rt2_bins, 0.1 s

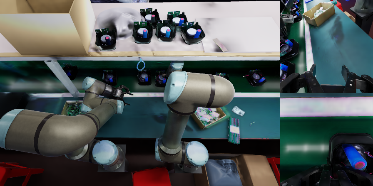R 582 -163 54, 34 0 -94, 0 100 0, 4. L 351 128 129, 5 -70 -71, -91 26 -32, 65. Camera -126 37 1038, 50 2 -86, 2 -100 -2

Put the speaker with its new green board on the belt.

0 131 128 128 128 128 128 255 128 129 128 129 128 127 67
